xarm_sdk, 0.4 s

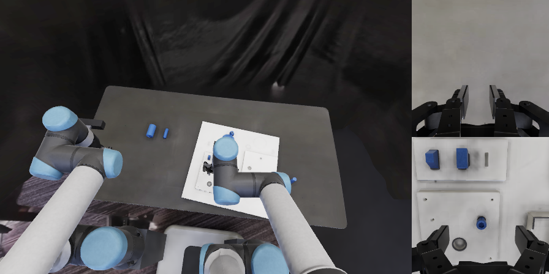R 304 -89 62, 0 0 -100, -13 -99 0, 73. L 310 381 140, 0 -1 -100, 0 -100 1, 25. Camera 40 -42 951, 44 3 -90, 10 -100 2
right.set_servo_cartesian([304.1, -88.6, 61.9, 180.0, -0.2, -7.4])
right.set_gripper_position(730)
left.set_servo_cartesian([309.8, 381.3, 139.8, 179.6, 0.2, 0.0])
left.set_gripper_position(251)

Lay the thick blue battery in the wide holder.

right.set_servo_cartesian([316.9, -81.0, 67.8, 180.0, -0.4, -4.3])
right.set_gripper_position(732)
left.set_servo_cartesian([309.7, 381.1, 139.8, 179.6, 0.2, 0.1])
left.set_gripper_position(250)
